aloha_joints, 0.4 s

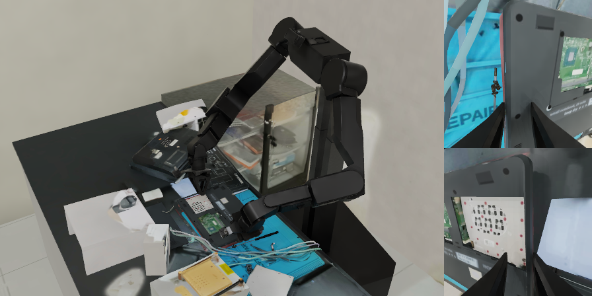R joints -43 3 60 -60 -74 -32 57, 483 60 36, 7 45 -89, 10 -89 -44, 29. L joints 22 -42 -30 74 77 14 -64, 438 333 37, 19 -39 -90, 16 -89 42, 30. Camera 915 1483 1259, -28 -78 -56, -94 34 0
[0.379, -0.733, -0.524, 1.295, 1.338, 0.243, -1.125, 0.30, -0.746, 0.058, 1.051, -1.053, -1.286, -0.564, 0.996, 0.29]

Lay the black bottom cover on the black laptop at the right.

[0.388, -0.741, -0.512, 1.358, 1.347, 0.269, -1.151, 0.30, -0.765, 0.058, 1.049, -1.121, -1.283, -0.609, 1.019, 0.29]
